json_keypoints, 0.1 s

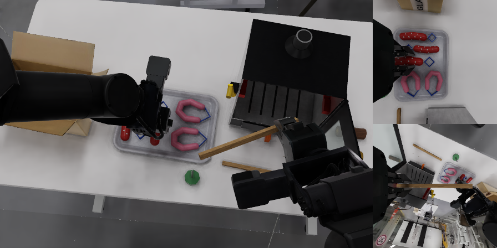R 415 -114 289, 69 21 -70, 61 36 71, 10. L 466 151 49, 18 -1 -98, -2 -100 1, 25. Camera 153 21 894, 37 6 -93, 17 -99 0
{"right": {"points": [332.6, -139.1, 372.2, 405.9, -119.4, 278.1, 424.1, -108.6, 299.3]}, "left": {"points": [444.3, 151.8, 166.9, 465.5, 128.1, 49.0, 466.4, 173.4, 48.8]}}

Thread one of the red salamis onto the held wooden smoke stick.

{"right": {"points": [332.7, -139.2, 372.2, 408.9, -117.7, 281.5, 421.1, -110.5, 295.6]}, "left": {"points": [425.3, 158.9, 194.2, 459.2, 127.1, 81.9, 462.9, 165.4, 78.7]}}
